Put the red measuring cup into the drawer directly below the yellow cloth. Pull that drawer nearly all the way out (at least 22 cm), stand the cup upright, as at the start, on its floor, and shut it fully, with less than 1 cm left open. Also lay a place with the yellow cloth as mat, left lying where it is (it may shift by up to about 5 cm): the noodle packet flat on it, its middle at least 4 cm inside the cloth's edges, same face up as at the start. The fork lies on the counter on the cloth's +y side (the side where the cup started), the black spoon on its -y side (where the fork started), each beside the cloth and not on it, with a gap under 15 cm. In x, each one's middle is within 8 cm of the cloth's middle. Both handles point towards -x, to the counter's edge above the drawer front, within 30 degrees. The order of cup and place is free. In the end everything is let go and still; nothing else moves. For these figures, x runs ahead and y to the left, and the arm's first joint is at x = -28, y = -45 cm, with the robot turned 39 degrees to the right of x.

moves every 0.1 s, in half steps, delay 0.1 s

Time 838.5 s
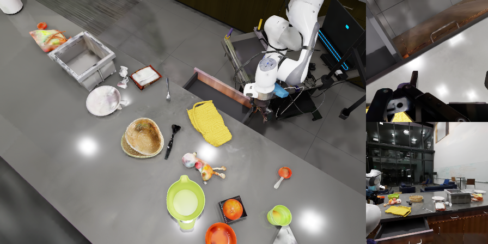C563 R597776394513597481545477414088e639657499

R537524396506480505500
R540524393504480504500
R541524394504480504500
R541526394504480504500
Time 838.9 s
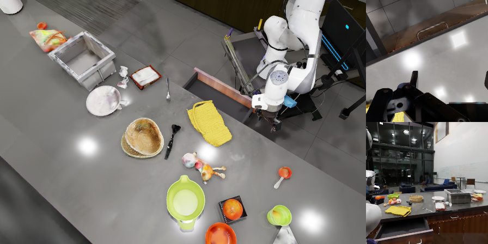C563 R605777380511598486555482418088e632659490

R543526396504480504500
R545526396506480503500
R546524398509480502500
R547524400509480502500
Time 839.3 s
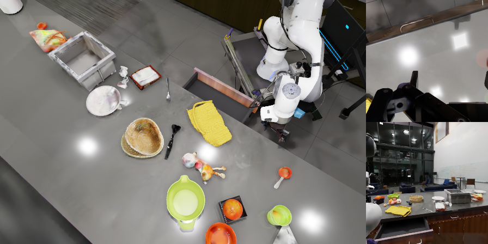C563 R611779367507599488563486423088e626663481

R546524398509480502500
R546526401509480502500
R544528400509480502500
R544528400510480504500
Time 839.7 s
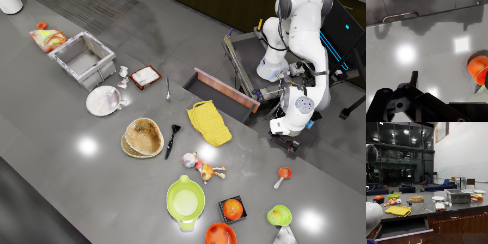C563 R619779354505599491570490429088e623669470

R541530400510482504500
R541530400510482504500
R537532405510482504500
R532532413510484504500
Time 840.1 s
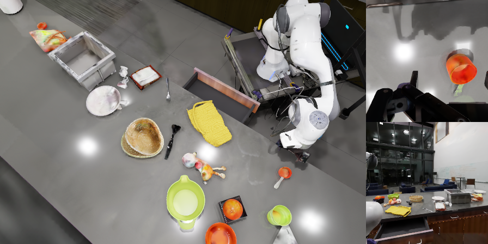C563 R626780342503600495576495436088e621676460

R526532424509486502500
R514528445506490503500
R512528454506492503500
R508526461506492503500
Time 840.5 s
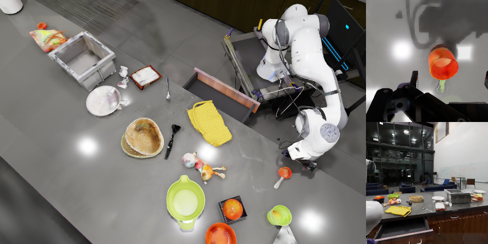C563 R630782334502600497580497439088e622683452

R509524466506492503500
R510524468506492503500
R507524471504492501500
R507524474504492501500
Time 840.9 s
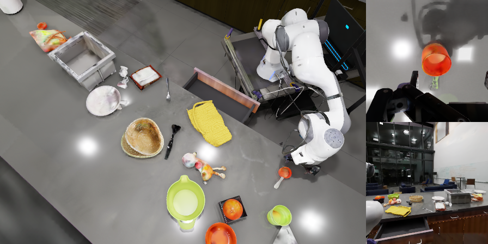C563 R632782330501600498581498441088e623687448

R506526476504492501500
R506526476506490503500
R503526481506492503500
R502524486504492501500
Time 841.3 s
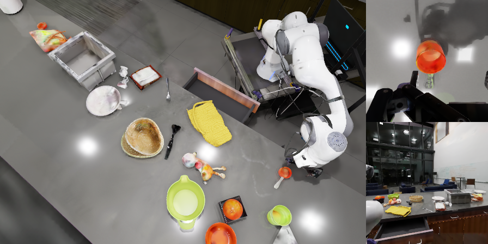C563 R633782327500600498581499442088e624689446

R498524490504492501500
R495524493504492501500
R496522496504494501500
R497524497504492501500
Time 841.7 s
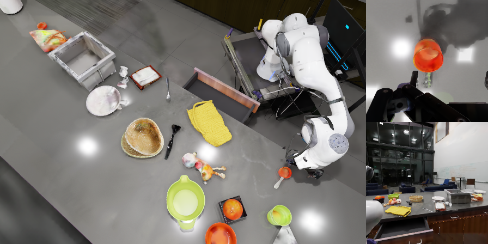C563 R633782326500600499581500442088e624691444

R498520496503494500500
R500514497503494500500
R499506499
hold
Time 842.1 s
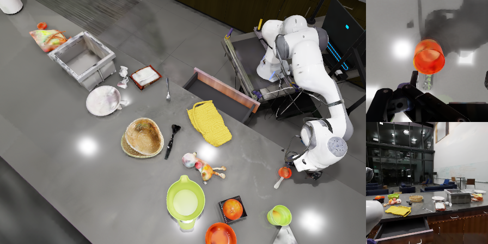C563 R633785326500600500583501444088e624693443

hold
hold
hold
hold
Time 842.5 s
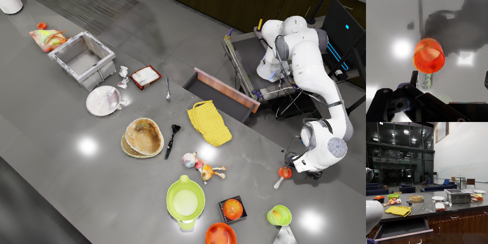C563 R633785326500600501583501445088e624694443

hold
R485516514
R473532524
R466552529
R466566529
R476574521
R488578513
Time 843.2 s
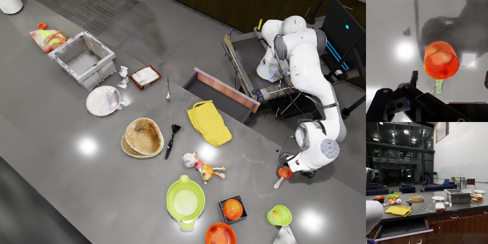C563 R628793329499600503583502444088e622694443

R496570507494500497500
R501560501494500497500
R501548499494500497500
R501542499494500497500
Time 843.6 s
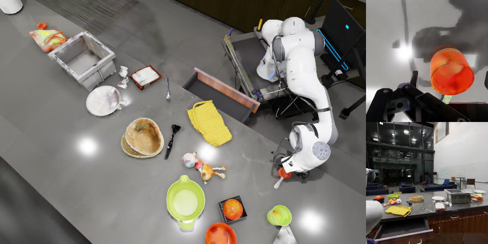C563 R627802331499600503583502445088e621696442

R500528497493502499500
R500518497493502499500
R500510497494502500460
R501506499496502499460
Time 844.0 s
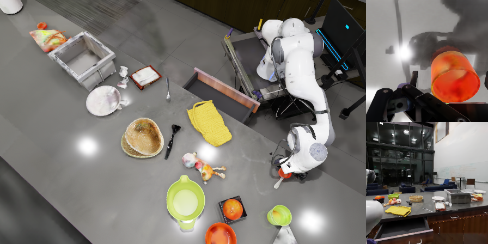C563 R627806331499600502584502445085e621697441

R503506497496502499460
R503506497496502499460
R501506499496502499460
R501504501496502499460
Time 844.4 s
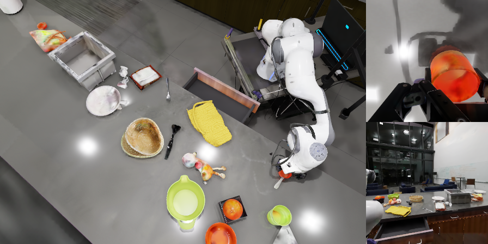C563 R627806330499600501584501445057e621697441

R500478506499502499460
R500450508500502500460
R502418507
R503388508
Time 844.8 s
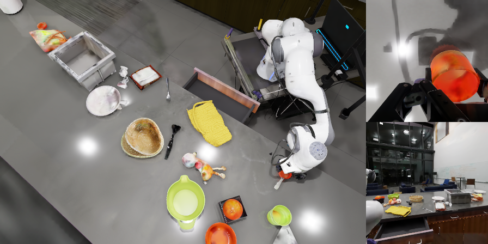C563 R627803329499600499584500445057e621696442

R505404512
R507432517505502497490
R509462516507502495490
R509484516505502494490
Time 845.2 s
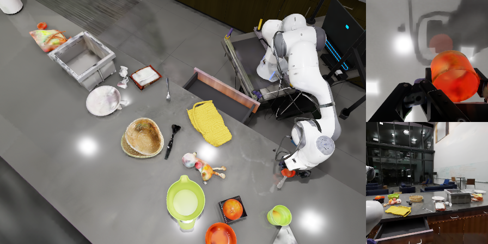C563 R626793328497600497584501445057e622692445

R511490515507502493490
R512488514505502494490
R509486511505502494490
R507486507
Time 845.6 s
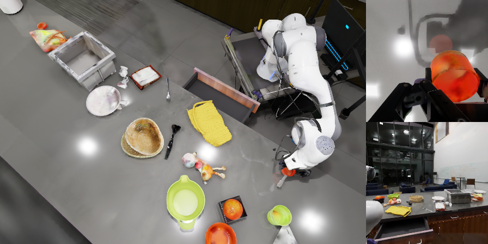C563 R627793330499600499583501444057e622691445

R503488503
R501492499
R498496496
R498500496
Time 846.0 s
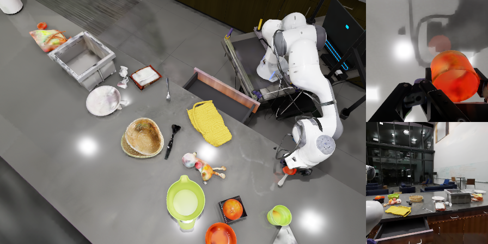C563 R627791331500600501583500444057e622691446

R498502496
R498504496
R500504497
R500504497
R500504497
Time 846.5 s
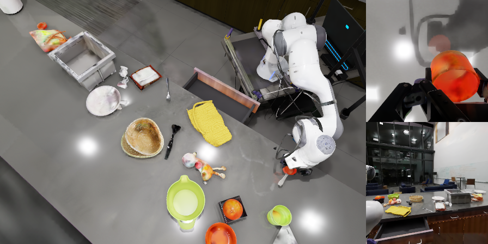C563 R627791331500600501583500444057e621690446

R500504497
R500504497
R500504497
R484486521
R470468546
R458454567
R454446587
R454446599
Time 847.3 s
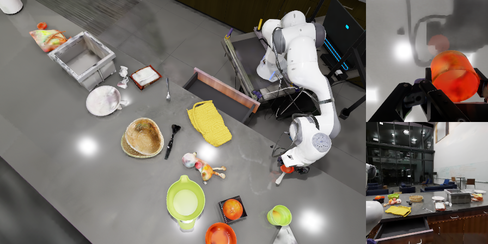C563 R622787334501600501583499444057e620687450

R457450604
R460460607
R460466607
R459476606496500504490
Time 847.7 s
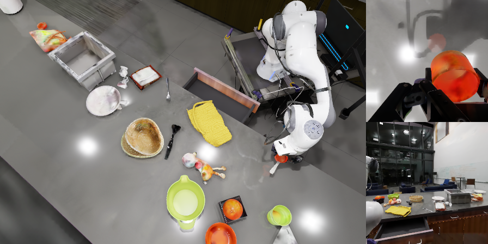C563 R616781345502600502583500444057e619679458

R456480606495500506490
R456486606493500505490
R456490606493502505490
R455496607493502505490
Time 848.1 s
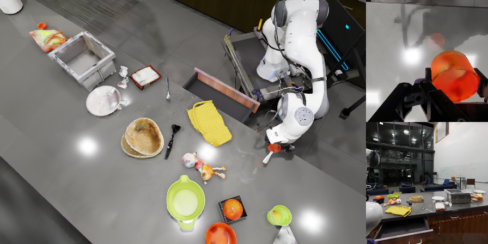C563 R608779359502600502583500444057e620670468

R453500609495502506490
R455502604495500506490
R455504604495500506490
R452504605495500506490
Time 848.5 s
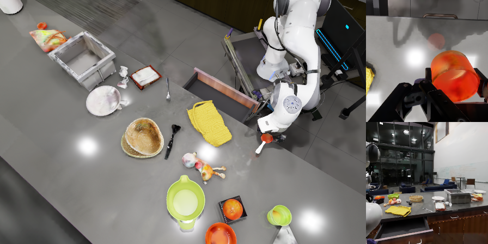C563 R601780371503600503583499444057e622665477

R452504602495502506490
R449504602495502506490
R450504600493502507490
R451504599493500507490
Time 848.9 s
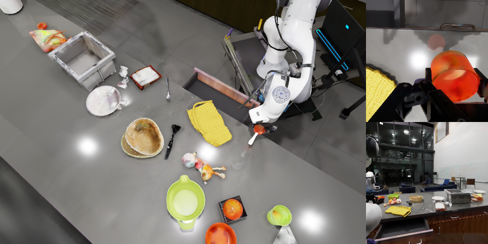C563 R593781384503600503582499443057e625662484

R451504599493500507490
R451504599493500507490
R453502597493502507490
R451504599493502507490
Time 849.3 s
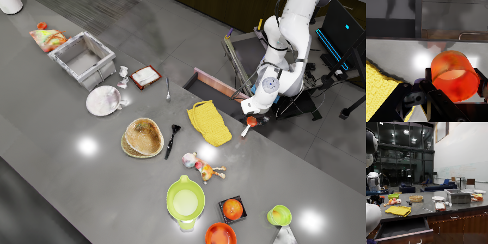C563 R587783395503600503582499443057e628660489

R451504599495502506490
R453504597495500506490
R451504596493500507490
R453504595495500509490
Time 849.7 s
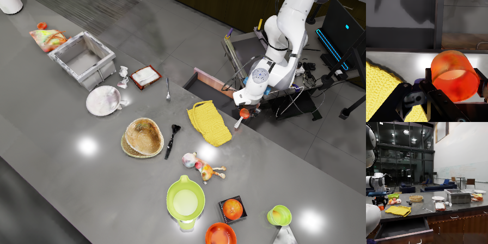C563 R578785409503600502582499443057e630658495

R454504593495502509490
R454504593495502509490
R454504593493502507490
R454504593495500506490
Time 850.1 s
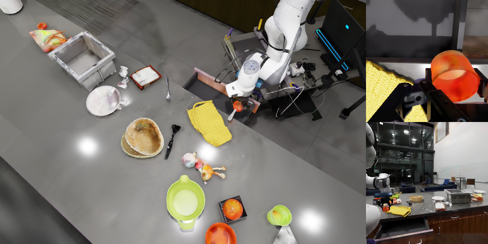C563 R572786420503600502582499443057e632658498

R454504593495500506490
R454504593496500507490
R455506589495500509490
R455506589495500509490
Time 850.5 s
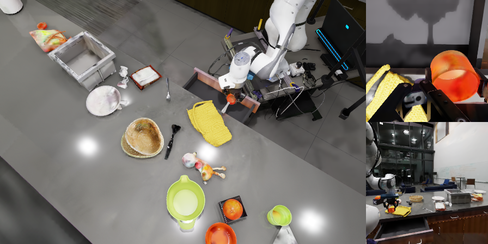C563 R563788434504600502582498442057e633657502

R454506590495500509490
R454504590498500509490
R452504592498500509490
R452506592498500509490
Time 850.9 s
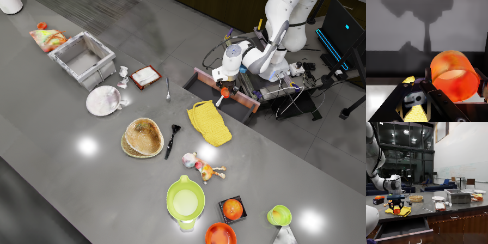C563 R556790446504600501581497442057e632657504

R452506592499500510490
R452506592499498510490
R452508592501498511490
R454516590502498510490
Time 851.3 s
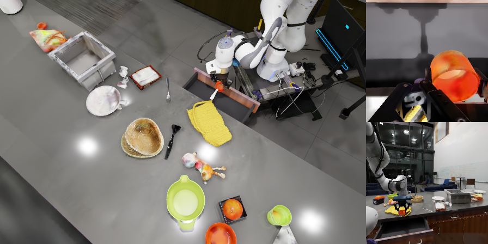C563 R549791458504600499581496441057e631657505

R452526589502498510490
R458544580502498510490
R460562572503498508490
R470582554503496508490
